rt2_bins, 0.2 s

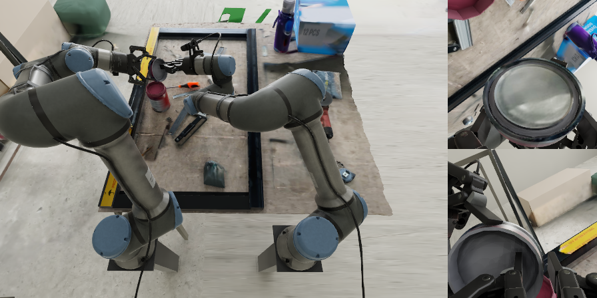R 704 232 245, 33 90 -29, 85 -41 -32, 28. L 655 259 268, 25 -87 -43, 78 -8 62, 85. Camera -129 -24 961, 50 0 -86, 1 -100 1

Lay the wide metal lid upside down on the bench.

0 128 128 127 127 127 128 255 128 128 128 128 128 128 51
